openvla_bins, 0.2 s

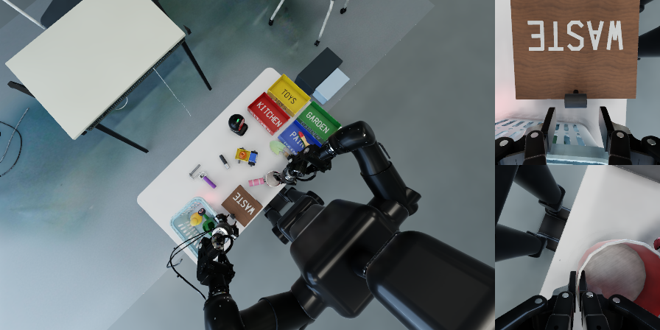R 189 95 962, -10 33 94, -92 -39 4, 6. L -83 275 858, 18 -9 98, 73 68 -7, 47. Camera 1047, 0 -10 -100

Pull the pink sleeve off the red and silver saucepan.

123 125 122 125 112 124 0 138 113 113 138 134 120 181
